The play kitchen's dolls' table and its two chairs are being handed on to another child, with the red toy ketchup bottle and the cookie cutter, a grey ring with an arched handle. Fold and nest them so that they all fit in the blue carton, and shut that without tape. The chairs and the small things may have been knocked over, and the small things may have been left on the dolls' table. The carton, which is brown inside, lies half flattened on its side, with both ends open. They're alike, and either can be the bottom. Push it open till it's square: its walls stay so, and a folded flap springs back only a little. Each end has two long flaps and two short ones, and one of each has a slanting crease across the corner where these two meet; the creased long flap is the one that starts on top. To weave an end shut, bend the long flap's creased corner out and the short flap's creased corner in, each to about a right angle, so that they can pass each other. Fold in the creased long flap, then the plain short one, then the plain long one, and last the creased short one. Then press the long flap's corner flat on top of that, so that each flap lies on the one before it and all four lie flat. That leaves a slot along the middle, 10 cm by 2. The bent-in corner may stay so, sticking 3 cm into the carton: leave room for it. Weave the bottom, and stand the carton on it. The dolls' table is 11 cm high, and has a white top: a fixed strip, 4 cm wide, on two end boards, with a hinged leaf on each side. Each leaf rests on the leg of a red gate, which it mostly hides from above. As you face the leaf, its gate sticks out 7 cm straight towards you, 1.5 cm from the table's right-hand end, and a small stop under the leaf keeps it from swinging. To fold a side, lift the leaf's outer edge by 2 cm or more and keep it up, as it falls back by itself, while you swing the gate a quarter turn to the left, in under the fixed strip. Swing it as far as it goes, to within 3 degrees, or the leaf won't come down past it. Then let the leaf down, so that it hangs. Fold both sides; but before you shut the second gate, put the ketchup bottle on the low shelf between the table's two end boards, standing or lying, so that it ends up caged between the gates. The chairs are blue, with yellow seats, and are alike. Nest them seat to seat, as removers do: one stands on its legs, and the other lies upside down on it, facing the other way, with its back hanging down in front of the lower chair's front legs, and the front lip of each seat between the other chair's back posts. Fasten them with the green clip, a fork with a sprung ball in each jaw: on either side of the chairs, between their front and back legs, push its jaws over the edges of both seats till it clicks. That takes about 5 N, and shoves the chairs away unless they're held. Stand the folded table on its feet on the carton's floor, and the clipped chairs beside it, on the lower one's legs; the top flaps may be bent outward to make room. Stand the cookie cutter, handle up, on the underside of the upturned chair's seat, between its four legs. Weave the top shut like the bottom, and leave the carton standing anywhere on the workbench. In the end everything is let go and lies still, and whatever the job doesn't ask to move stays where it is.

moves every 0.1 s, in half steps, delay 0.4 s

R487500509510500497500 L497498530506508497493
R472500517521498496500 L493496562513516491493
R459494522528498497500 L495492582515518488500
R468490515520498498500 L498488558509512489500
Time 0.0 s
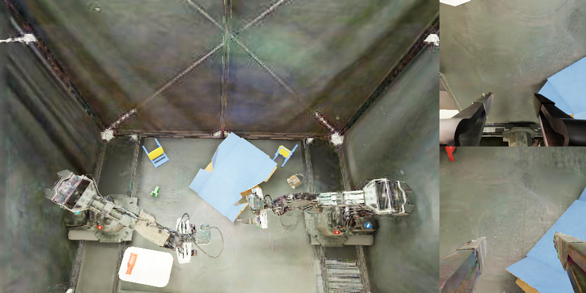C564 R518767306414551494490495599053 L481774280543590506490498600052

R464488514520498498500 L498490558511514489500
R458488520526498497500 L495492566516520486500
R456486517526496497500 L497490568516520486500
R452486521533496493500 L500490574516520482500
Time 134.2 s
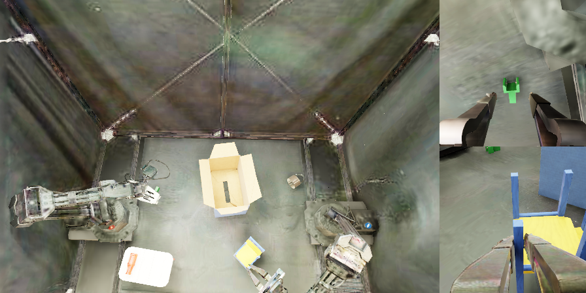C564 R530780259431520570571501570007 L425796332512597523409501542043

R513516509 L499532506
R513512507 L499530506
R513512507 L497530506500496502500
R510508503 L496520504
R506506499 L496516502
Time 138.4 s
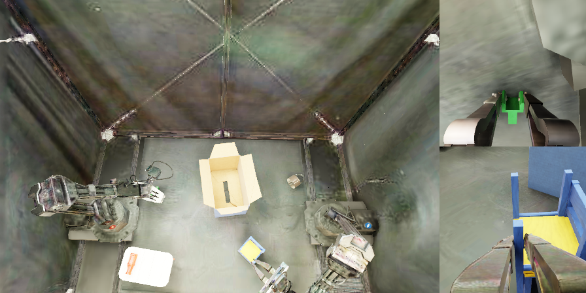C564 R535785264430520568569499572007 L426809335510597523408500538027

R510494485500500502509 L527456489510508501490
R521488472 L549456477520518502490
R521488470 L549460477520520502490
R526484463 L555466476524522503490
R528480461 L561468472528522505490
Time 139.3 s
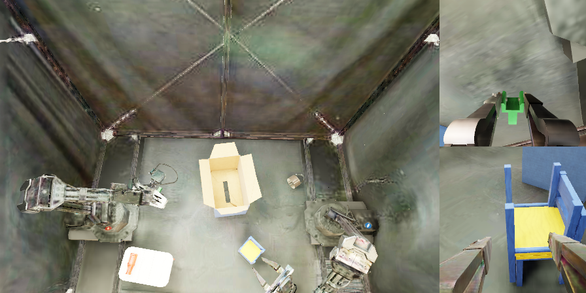C564 R540785261431520569571498571044 L433796330510593534412492547027

R497412488479502490500 L557474470524522503490
R499412494479502488500 L557474472526520503490
R496410496479502488500 L557474472526520503490
R498410500479500488500 L560472468524520503490
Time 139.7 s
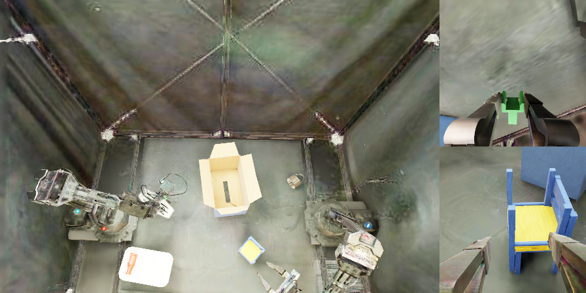C564 R543778257432526569571496571044 L442793326512588546419482556027

R500408502477496488500 L560470468524520501490
R500408504477496490500 L557472470524518501490
R498440502485498494500 L564470467528520501490
R496466500492500501500 L570468461530524503490
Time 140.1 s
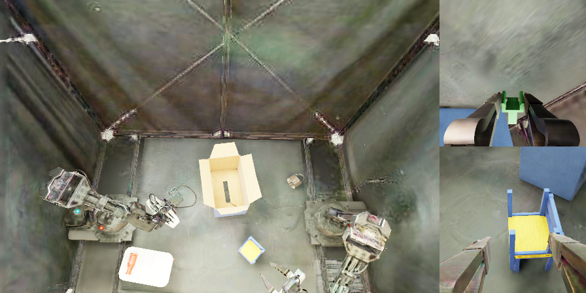C564 R544764257436540566571496571044 L450790321515581556428470562027

R494484497 L555472470524518503490
R492486495 L558470468524520501490
R492488495 L564466467528522501490
R493488493 L554470469522518500490
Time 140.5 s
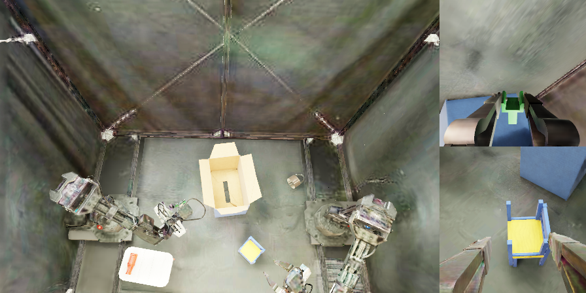C564 R545753258438550561569498572044 L460786315520573566437458565027

R494490497 L556470466524520501490
R496492500 L564464463528522501490
R496494500 L554470467522520500490
L556468466522520500490
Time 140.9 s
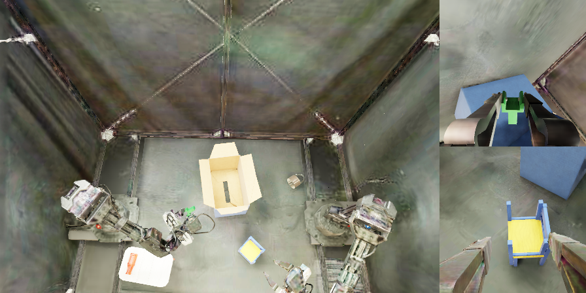C564 R545752258438550560569499572044 L469783310527563573447446566027

L562464464526522501490
L554466469520518500490
L556464464522520498490
L563462460526522501490
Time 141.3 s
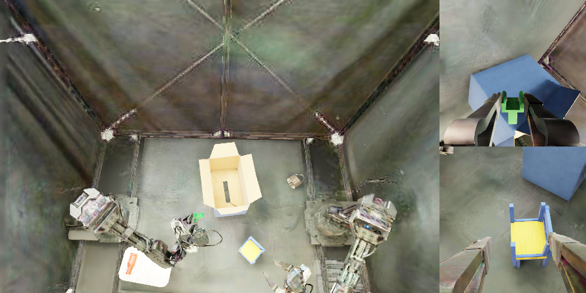C564 R544751257438550560569500572044 L478780305534553578457435563027

L552464465520518498490
L554462465522518498490
L565458461526522499490
L552464467520518498490
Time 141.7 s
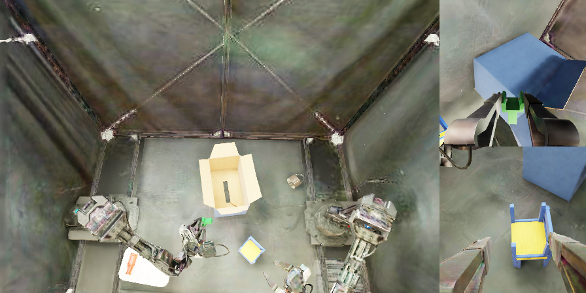C564 R544751257438550560569500572044 L487776300542543580468425558027

L554462463520520498490
L563456458524522499490
L552460465521518496490
L554458462521520496490
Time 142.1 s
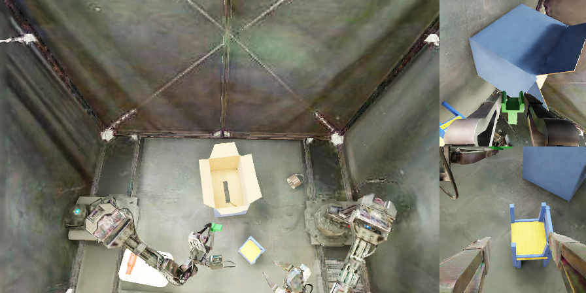C564 R544751257438550560569500572044 L496773294551533580477416549027

L563454458524524499490
L552460465518518498490
L554458463519520496490
L561452458523522496490
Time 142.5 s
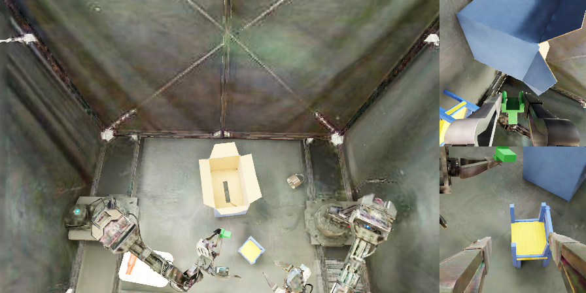C564 R544751257438550560569500572044 L505770289560524577486409539027

L552456465519518496490
L550454467518518498490
L552452469518518498490
L552454469517518496490
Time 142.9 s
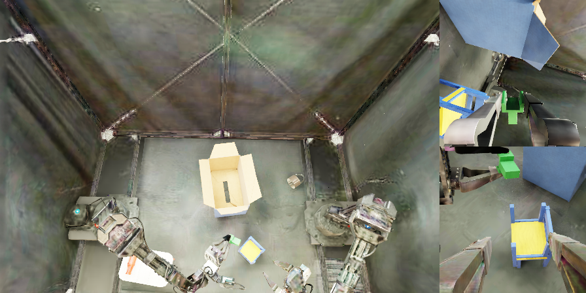C564 R544751257438550560569500572044 L515767283569515571494404527027

L536460486509510493490
L529460489507508493490
L529460491509508495490
L527460489509508495490
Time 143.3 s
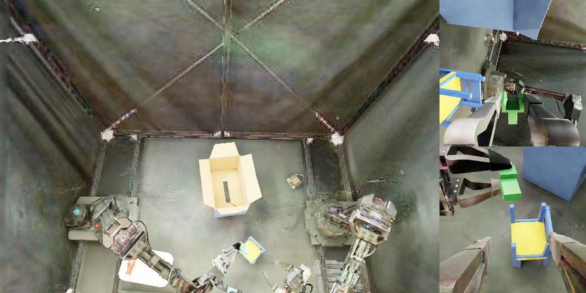C564 R544751257438550560569500572044 L523764276577509564500401514027

L525462493507506495490
L521460494503506494490
L521460496503504494490
L519460494503504492490
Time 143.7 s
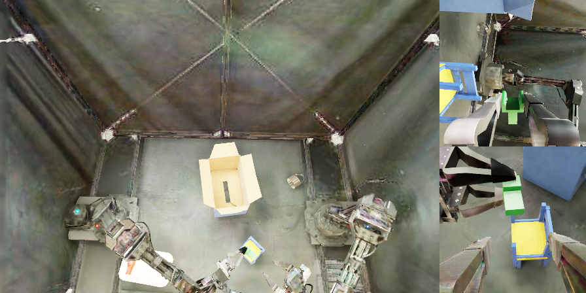C564 R544751257438550560569500572044 L528762273581505559501400506027

L519460496503504492490
L516464498501504492490
L512462501499502492490
L508464503497500494490
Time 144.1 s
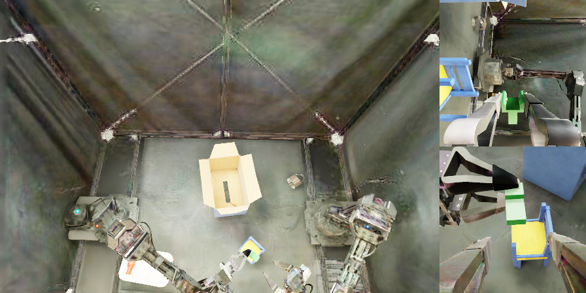C564 R544751257438550560569500572044 L531761271583503555503400502027

L506466505497498494490
L504466504497498492490
L504466504497498492490
L503466506497498492490
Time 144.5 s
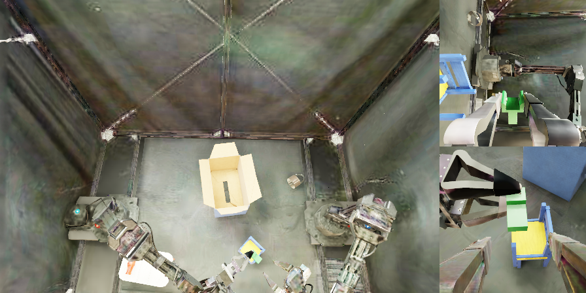C564 R544751257438550560569500572044 L533760270585502553503400499027

L502468504497498494490
L501476506497498494490
L500478502
L500484502
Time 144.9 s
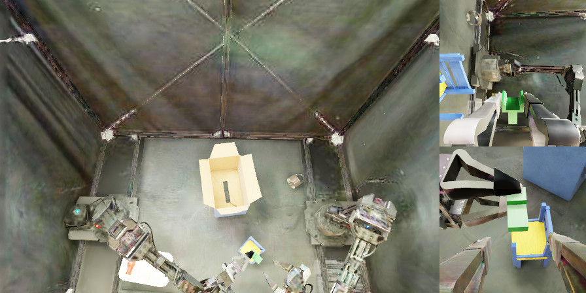C564 R544751257438550560569500572044 L533760270585502553503400499027

L500488500
L500494500
hold
hold
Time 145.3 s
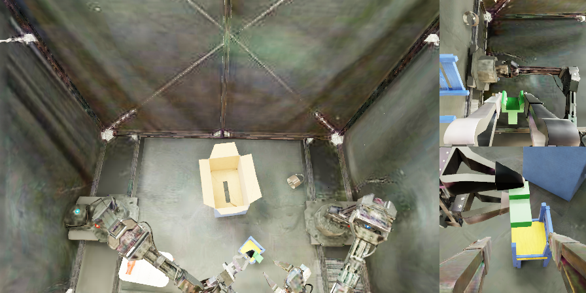C564 R544751257438550560569500572044 L533757270584500554501400500027

hold
R490512515500498500500
R483518526500496500500
R483518526
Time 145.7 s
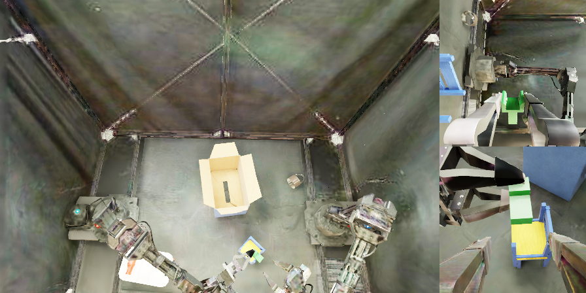C564 R544751257438550560569500572044 L533756271584500554500400500027

R485514525
R486514523
R486514521
R490508515
R493508513
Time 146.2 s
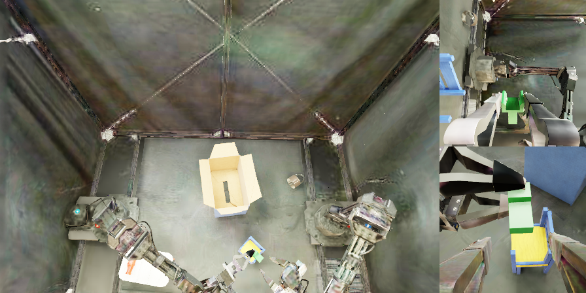C564 R541754260437550559568500573044 L533756271584500554500400500027

R493508513
R491510513
R490510515
R490510515
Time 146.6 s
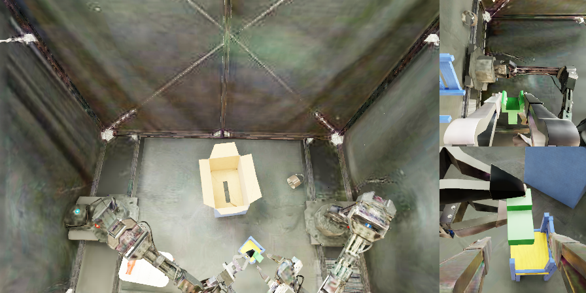C564 R539755263437550559568500573044 L533756271584500554500400500027

R495508512
R499504506
R502502504
R502504502
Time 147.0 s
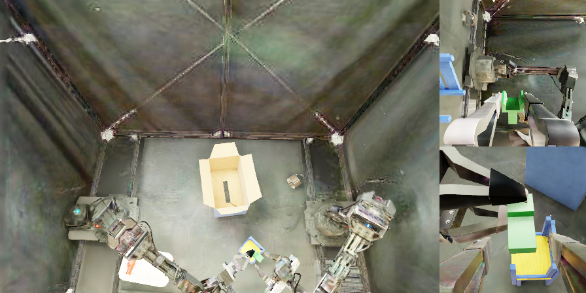C564 R537757265436550559568500573044 L533756271584500554500400500027

hold
hold
hold
hold
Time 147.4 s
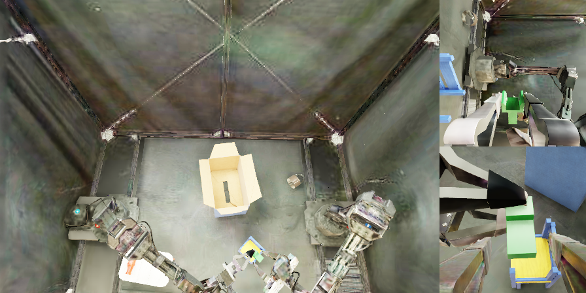C564 R537757265436550559568500573044 L533756271584500554500400500027

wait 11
R500500500502500502460
R500500500502500502460
R500500500500500500471
R500502500502500500479
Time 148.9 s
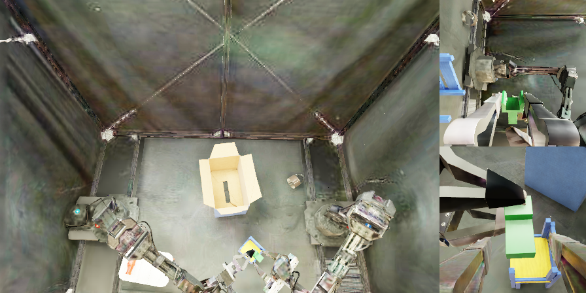C564 R537757265436550559568500573044 L533756271584500554500400500027

R500500498502498500479
R500500498500498500479
hold
hold
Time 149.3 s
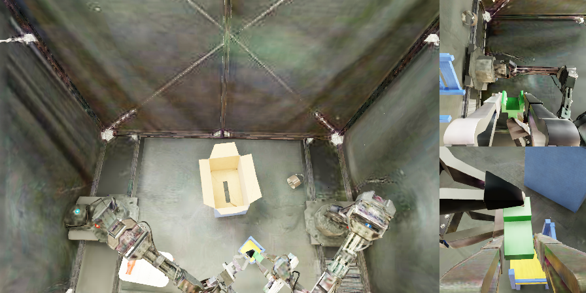C564 R537757266436549559568500573022 L533756270584500554500400500028

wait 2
L500500500500500500517
L500500500500500500517
L477500488500500500514
R502500498 L453502471
L448504474491500509500
L454510479480502518500
R523518488 L476512503475500526500
R545536479500502500490 L492516517475500528500
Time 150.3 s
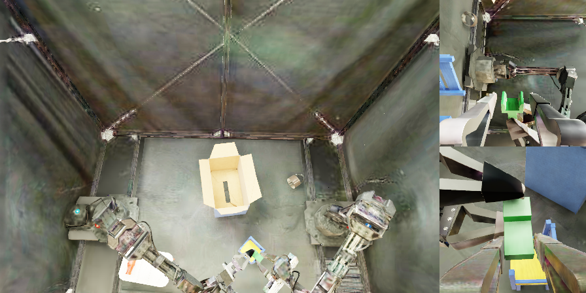C564 R537757266436549559568500574022 L532756270584500554500400500043

R551542473 L500518522479498524500
R553552471 L503516526477498524500
R553560473502502498490 L505518525475498526500
R546554479 L506510521476500522500
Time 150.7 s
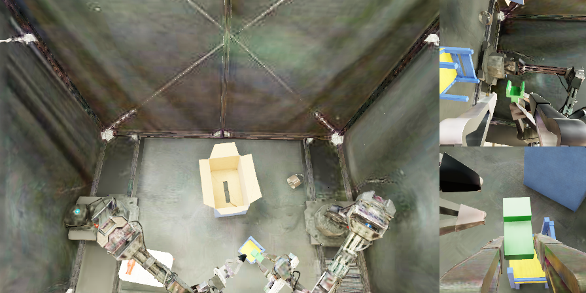C564 R538759265436549559568501573022 L526758266584514552509401512043

R538564484 L506510521474498521500
R531574489 L508510521471500525500
R523566492 L506508517476500520500
R512570499 L508510519474498521500
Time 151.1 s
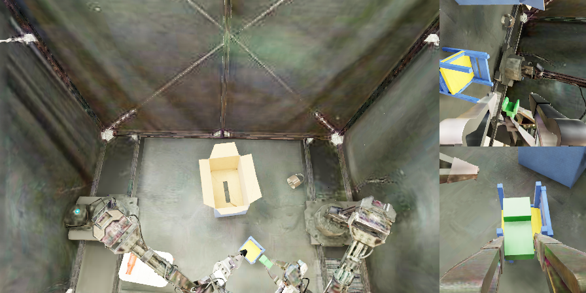C564 R547767260436550559569502573022 L526761269580533549524406525043

R504580504 L508512519471500525500
R500564504 L508506515476500518500
R497566508 L508506519474498519500
R495574510 L506510515471500523500
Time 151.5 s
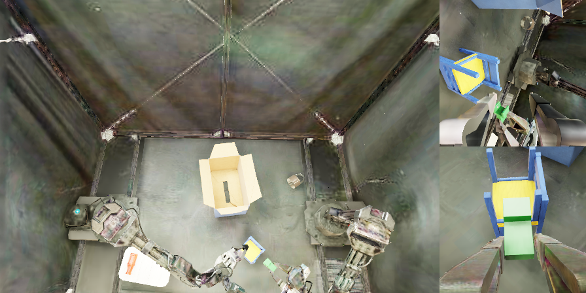C564 R552777259437550559569502572022 L527764273574551544536415538043

R495562514 L507506513476500518500
R497536512 L508506517472498519500
R499516508 L510508515467500525500
R501508508 L510510517463500530500
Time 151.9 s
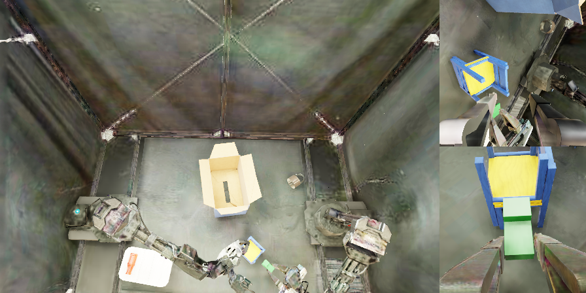C564 R552789258436550559569502573022 L527767275566566535548427549043

R501506506 L512520523462498532500
R501506506 L510530521462500534500
R501506506 L510530519462500534500
R501504506 L510528517462500532500
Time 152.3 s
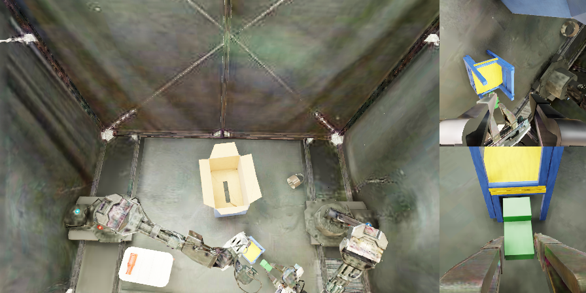C564 R551794259436550559568501573022 L528767278556580523557443559043

R502502504 L510528517462500534500
L510534515462500532500
L512538515462500532500
L514546503474500519500
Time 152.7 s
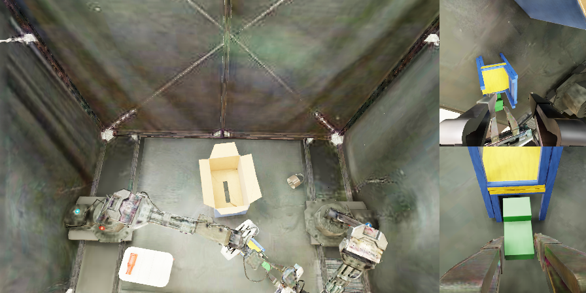C564 R551795259437550559569501573022 L529770283539592505565469569043

L513546493487502509500
L511542487494504501500
L510534481494506499500
L508530483496504500500
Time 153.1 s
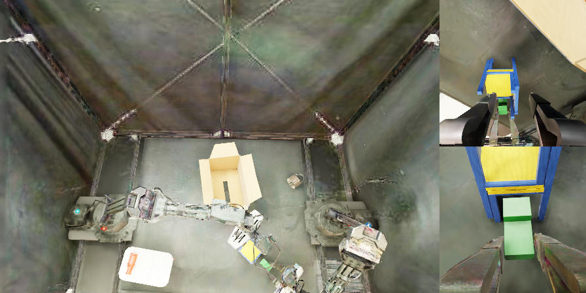C564 R551795260437550559569501573022 L530775286521597486568496574043

L505534486
L504532484
L501532486
L501532486
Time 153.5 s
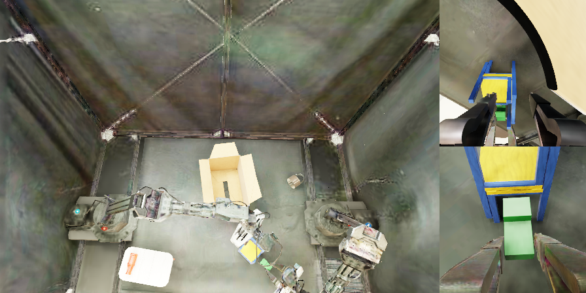C564 R551795260437550560569500572022 L532780286519597483567500574043

L501532488
L501526488
L499520488
L497516490
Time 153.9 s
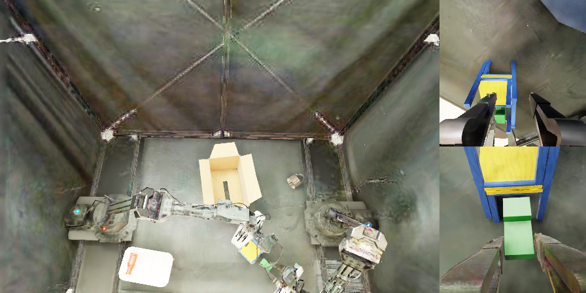C564 R551795260437550560569500572022 L533783286519597483568499574043

L497516490
L497516492
L499514490
L499510492
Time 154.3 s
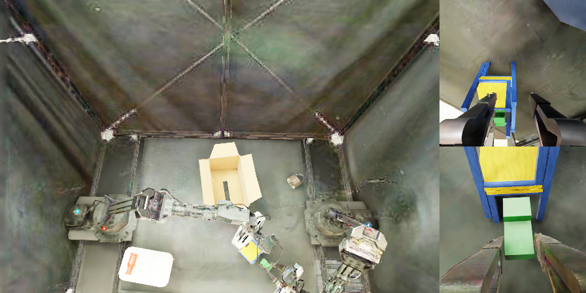C564 R551795260437550560569500572022 L533784285519597483567499574043

L499506494
hold
hold
hold
hold
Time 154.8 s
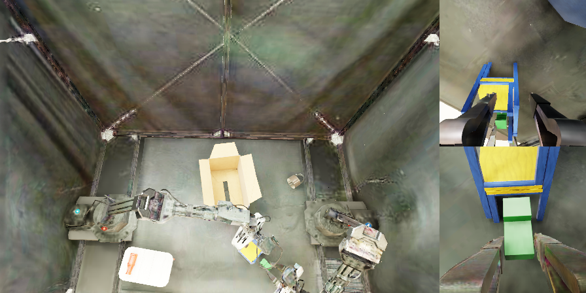C564 R551795260437550560569500572022 L533786284518597482568501573043

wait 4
L500500500500500500460
L500500498500500500460
L500500500500500500471
L500500500500500500487
L500500500500500500487
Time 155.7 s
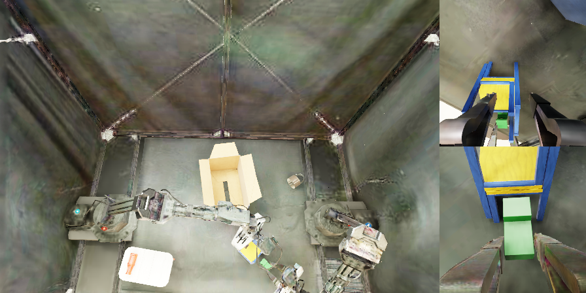C564 R551795260437550560569500572022 L533786284518597482568501573036

L500498500500500500487
hold
hold
hold
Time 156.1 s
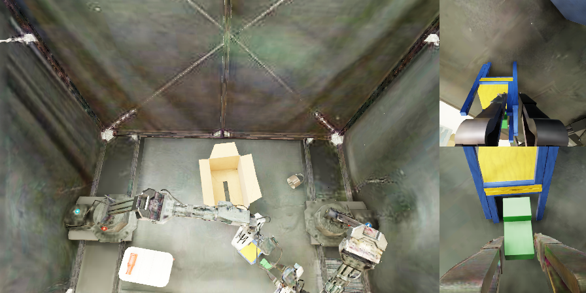C564 R551795260437550560569500572022 L533786284518597482568501573014

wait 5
R489498509
R482498518500496498490
R478496522
R478496520
R480494516
R485494512
R489494509
R491496513
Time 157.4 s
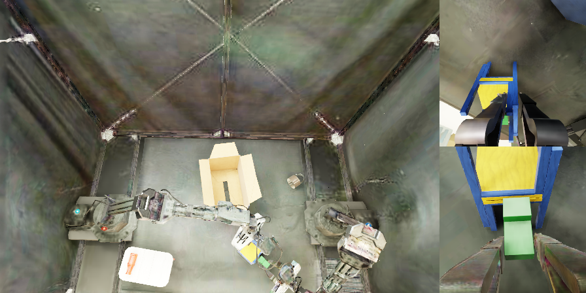C564 R549795263437550559568499573022 L533786284518597482568501573014

R488496517
R486496523
R481496526
R481494524
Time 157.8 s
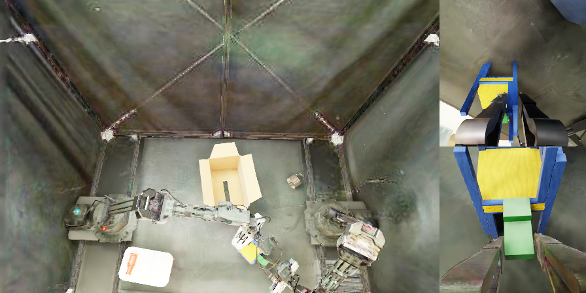C564 R547795264436550558567500574022 L533786284518597482569501573014

R484496522
R485496525
R486496523
R486496523 L502500498
